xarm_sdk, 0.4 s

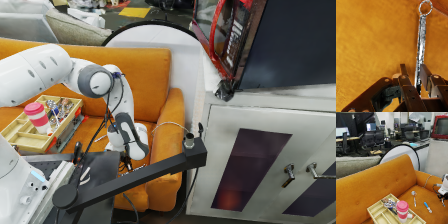R 277 -288 74, -2 -7 -100, -93 -36 4, 24. Camera -339 -469 1073, 73 -4 -68, -6 -100 0
arm.set_servo_cartesian([277.1, -288.5, 74.4, 177.5, -3.1, -68.9])
arm.set_gripper_position(233)

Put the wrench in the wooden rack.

arm.set_servo_cartesian([269.8, -291.4, 85.2, 182.5, 0.2, -70.3])
arm.set_gripper_position(228)
